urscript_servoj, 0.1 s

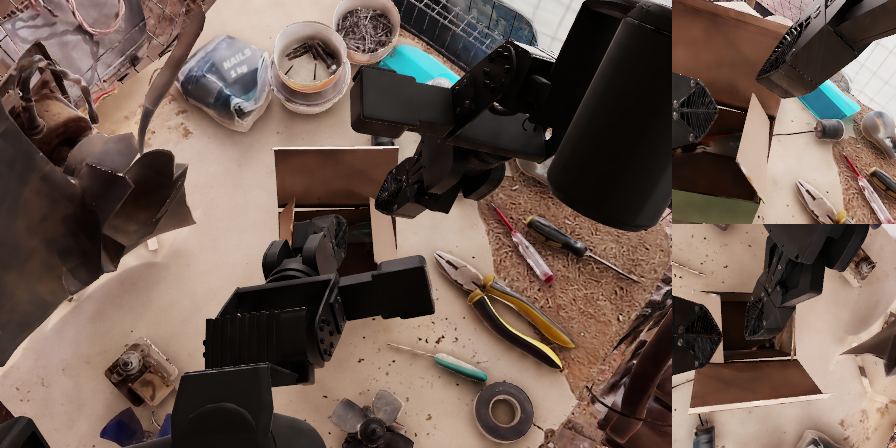R joints -65 -40 60 -122 -28 83 50, 432 -47 192, 7 39 -92, 99 -16 1, 0. L joints -36 33 -75 -136 -45 81 -48, 428 12 136, 62 -32 -72, -78 -12 -62, 0. Camera 168 54 831, 36 -6 -93, -16 -99 0
servoj([-1.1429, -0.6911, 1.0466, -2.1342, -0.4864, 1.4490, 0.8799]) # right
rq_move(255) # right
servoj([-0.6322, 0.5725, -1.3092, -2.3687, -0.7938, 1.4206, -0.8406]) # left
rq_move(255) # left

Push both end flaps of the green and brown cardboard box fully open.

servoj([-1.0914, -0.6426, 1.0498, -2.1236, -0.4694, 1.4549, 0.8319]) # right
servoj([-0.7375, 0.5947, -1.4488, -2.3417, -0.9616, 1.4665, -0.9935]) # left
